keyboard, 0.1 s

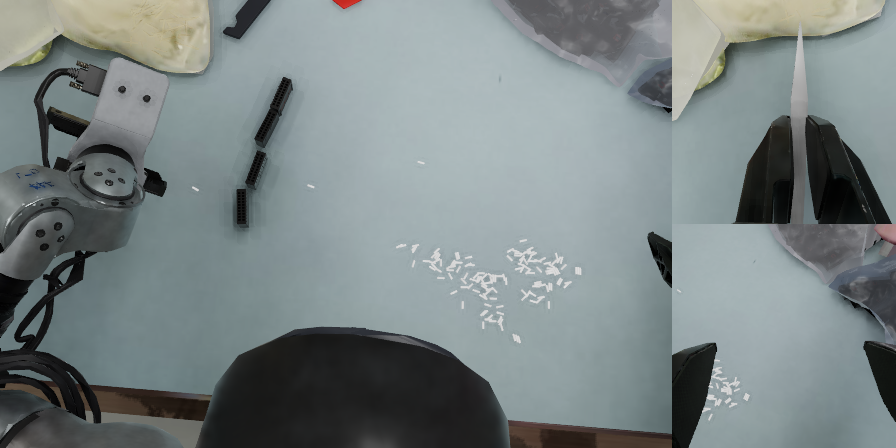R 305 520 95, -25 60 76, 95 1 31, 82. L -216 602 214, -20 72 66, 87 45 -22, 8. Camera 687, 0 98 18, 100 0 0

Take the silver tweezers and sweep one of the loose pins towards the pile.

L> s1 k3 e8 j7 x8
